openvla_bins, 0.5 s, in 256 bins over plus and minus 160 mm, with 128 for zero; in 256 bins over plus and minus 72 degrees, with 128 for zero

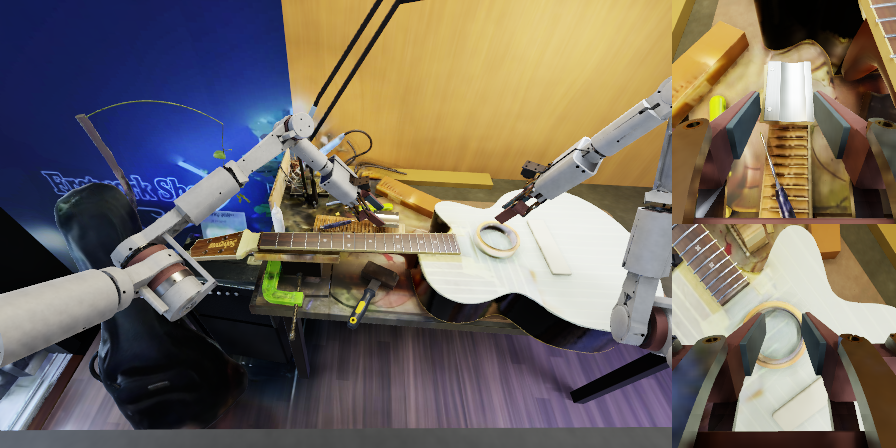R 364 -26 682, -26 46 85, 65 -57 51, 33. L 110 -24 818, 68 52 52, -8 76 -65, 48. Base. Head 0 48. Camera 696, 0 -67 -75

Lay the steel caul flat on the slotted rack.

128 128 128 128 128 128 112 131 147 142 127 129 128 15 128 128 128 128 128
